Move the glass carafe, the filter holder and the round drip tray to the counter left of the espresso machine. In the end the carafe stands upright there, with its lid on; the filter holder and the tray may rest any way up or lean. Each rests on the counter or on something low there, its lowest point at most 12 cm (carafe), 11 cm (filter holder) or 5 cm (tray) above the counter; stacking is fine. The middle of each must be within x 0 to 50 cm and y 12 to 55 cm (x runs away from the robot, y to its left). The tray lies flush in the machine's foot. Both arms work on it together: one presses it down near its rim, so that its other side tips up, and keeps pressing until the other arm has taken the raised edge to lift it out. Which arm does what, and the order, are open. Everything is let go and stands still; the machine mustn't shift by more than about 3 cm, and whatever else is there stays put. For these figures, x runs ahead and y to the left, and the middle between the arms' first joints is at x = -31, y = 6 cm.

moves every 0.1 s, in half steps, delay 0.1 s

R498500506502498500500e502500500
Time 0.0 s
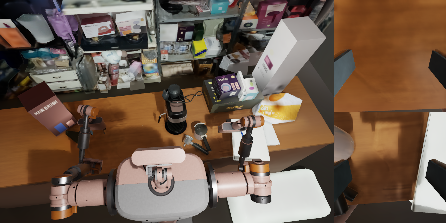C558 R581789392495595530600504503078e598789332 L374804398501600500600499506078e370782336

R493494522506490496500e512496505 L502502502
R480492541512478495500e520492509 L502504502
R465492556518468495500e530490510
R451492566520460495500e538486510
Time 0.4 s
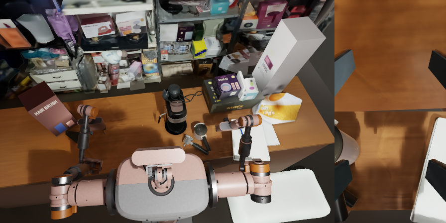C558 R576789397493593535599502515078e600788332 L374804398501600500600499506078e370782336

R436496569522454495500e545482514
R422500566522452497500e549480513
R413506556520452501500e553478513
R410512543520452503500e556474511
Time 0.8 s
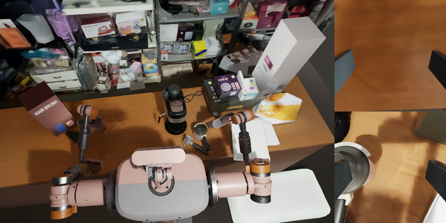C558 R560789411480587545588496547078e609785334 L374804398501600500600499506078e370782336

R410520531516454507500e558472507
R419528520512460509500e558472507
R431530512509466511500e556470505
R444530507505472512500e552470503
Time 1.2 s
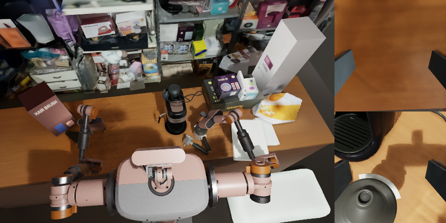C558 R541793416459579545569495572078e620780335 L374804398501600500600499506078e370782336

R458530506503480512500e546472502
R474526505503486512500e542476500
R486522505501490510500e534478498
R496516508502496506500e526482501
